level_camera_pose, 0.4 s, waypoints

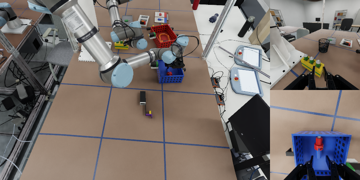R 291 916 866, -1 98 20, -100 0 -9, 47. L -54 904 1156, -36 53 77, 90 0 43, 31. Camera 1014, 1 82 58, 100 -1 0
R573729467499598520400500491047 L487726539464553577590500543031

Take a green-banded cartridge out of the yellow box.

R572745474499598520400500496047 L482733550464553577590500543038
